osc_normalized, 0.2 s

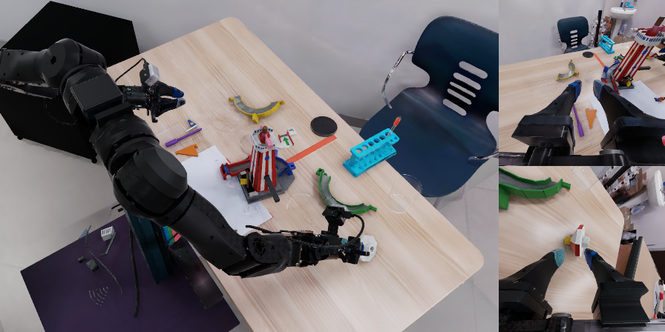R 399 -325 52, 76 -13 -64, 32 -77 54, 33. L 236 215 202, 90 -34 -27, -35 -94 0, 20. Camera -98 -572 1094, 33 47 -82, 83 -56 1

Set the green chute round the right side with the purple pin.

[0.023, -0.007, -0.022, 0.000, 0.000, 0.000, 0.29, 0.000, 0.000, 0.000, 0.000, 0.000, 0.000, 0.57]
